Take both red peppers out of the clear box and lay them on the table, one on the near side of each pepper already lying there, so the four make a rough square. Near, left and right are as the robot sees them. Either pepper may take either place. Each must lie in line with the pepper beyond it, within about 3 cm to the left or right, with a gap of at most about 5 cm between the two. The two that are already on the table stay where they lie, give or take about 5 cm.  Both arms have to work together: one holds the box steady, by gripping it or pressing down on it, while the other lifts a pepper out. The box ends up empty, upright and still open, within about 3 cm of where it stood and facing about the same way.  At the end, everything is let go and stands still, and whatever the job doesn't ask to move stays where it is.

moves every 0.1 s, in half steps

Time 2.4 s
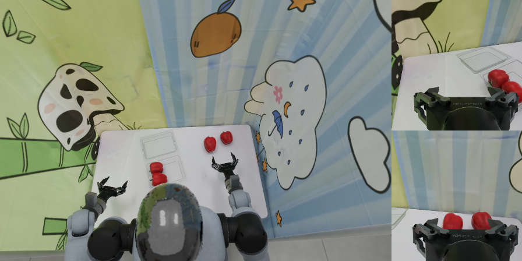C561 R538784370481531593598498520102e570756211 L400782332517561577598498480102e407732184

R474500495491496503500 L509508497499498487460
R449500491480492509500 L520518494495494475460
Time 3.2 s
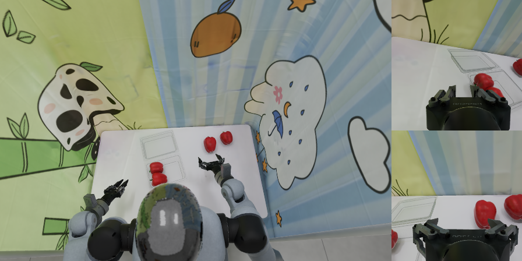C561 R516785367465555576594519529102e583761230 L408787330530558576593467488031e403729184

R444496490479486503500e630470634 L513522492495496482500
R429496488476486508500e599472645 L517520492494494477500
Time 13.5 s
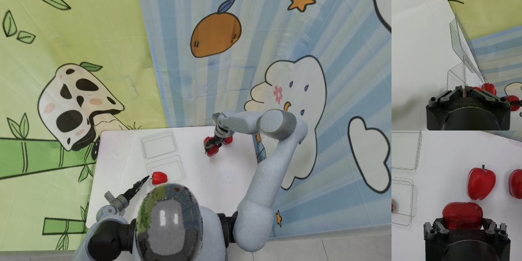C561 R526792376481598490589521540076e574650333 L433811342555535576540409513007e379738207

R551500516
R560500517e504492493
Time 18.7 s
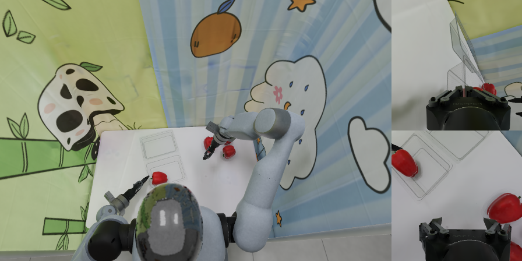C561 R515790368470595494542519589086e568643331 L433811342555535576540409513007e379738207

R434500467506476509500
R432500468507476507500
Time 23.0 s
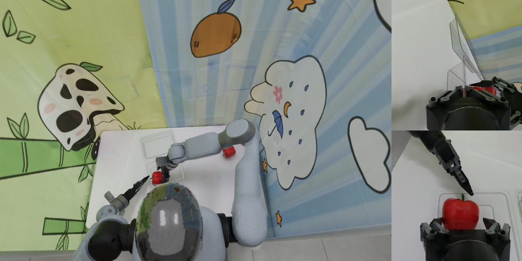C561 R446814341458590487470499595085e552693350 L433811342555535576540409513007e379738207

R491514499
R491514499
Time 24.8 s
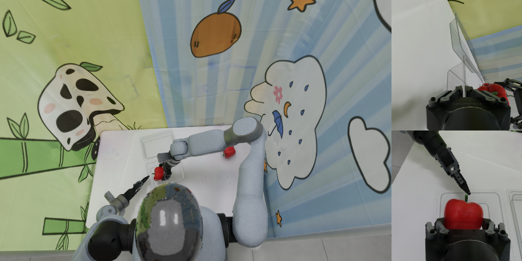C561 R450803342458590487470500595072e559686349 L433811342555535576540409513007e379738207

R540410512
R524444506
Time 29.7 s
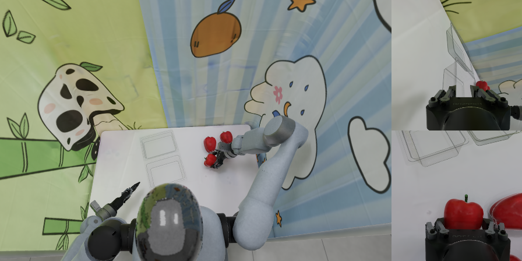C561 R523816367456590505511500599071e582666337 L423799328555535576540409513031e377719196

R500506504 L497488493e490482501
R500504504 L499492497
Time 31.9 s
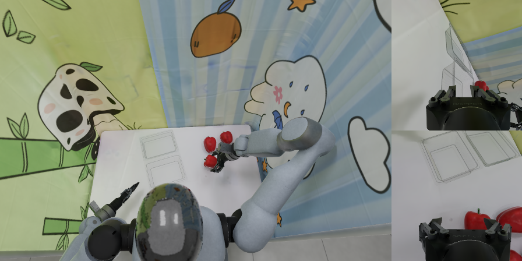C561 R521790354456590505510499599088e588643321 L423797328555535576540409513031e376717196

R494492477
R495492482
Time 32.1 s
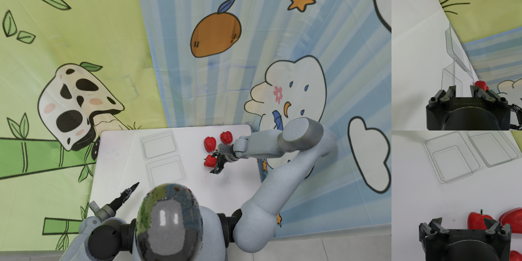C561 R521789352456590505510499599088e588642320 L423797328555535576540409513031e376717196

R494492484
R494494484
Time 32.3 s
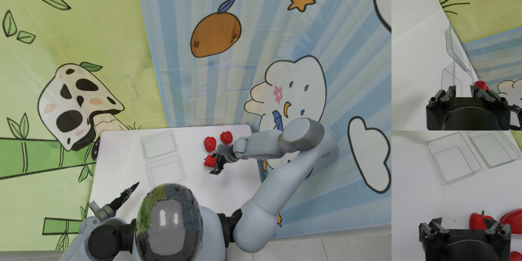C561 R520789351456590505510499599088e588642320 L423797328555535576540409513031e376717196

R496494483
R496494483
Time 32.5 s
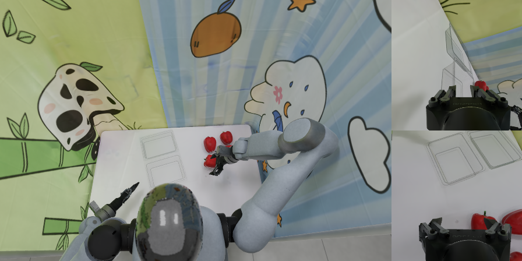C561 R519788349456590505510499599088e588641319 L423797328555535576540409513031e376717196

R498496489
R499498494
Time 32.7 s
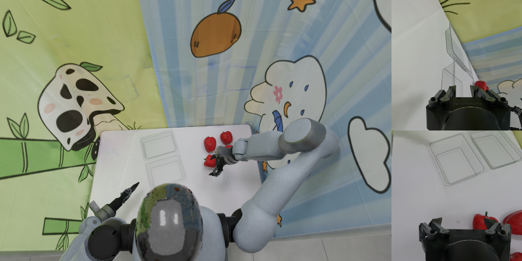C561 R519788348456590505510500599088e588641319 L423797328555535576540409513031e376717196

hold
hold
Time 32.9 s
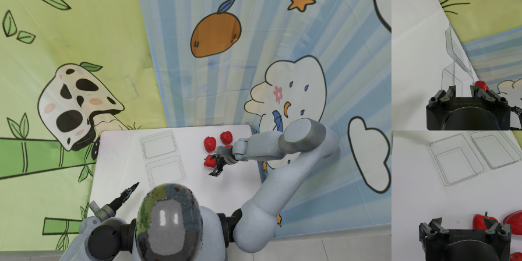C561 R519788348456590505510499599088e588641319 L423797328555535576540409513031e376717196

hold
hold
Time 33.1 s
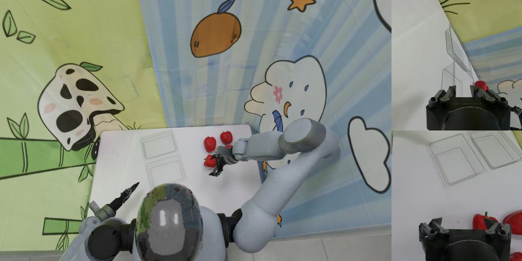C561 R519788348456590505510500599088e588641319 L423797328555535576540409513031e376717196

hold
hold
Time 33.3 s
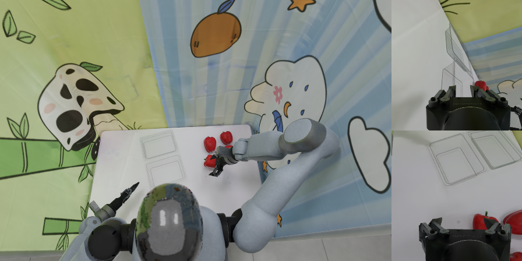C561 R519788348456590505510500599088e588641318 L423797328555535576540409513031e376717196

hold
hold
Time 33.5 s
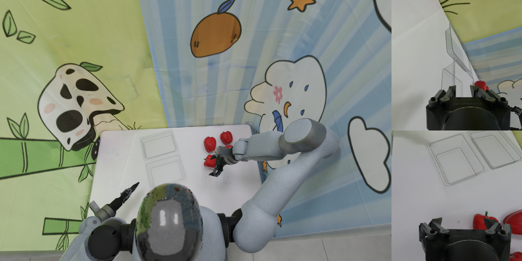C561 R519788348456590505511500599088e588641318 L423797328555535576540409513031e376717196

hold
hold
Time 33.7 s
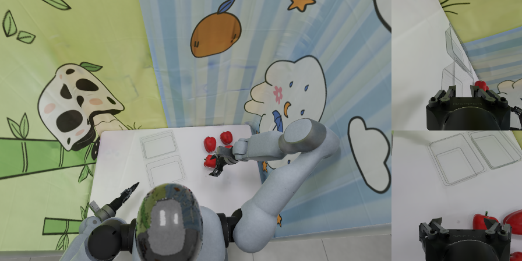C561 R519788348456590505511500599088e588641318 L423797328555535576540409513031e376717196

hold
hold
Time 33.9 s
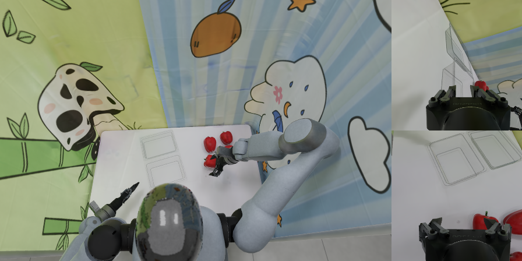C561 R519788348456590505511500599088e588641318 L423797328555535576540409513031e376717196

done
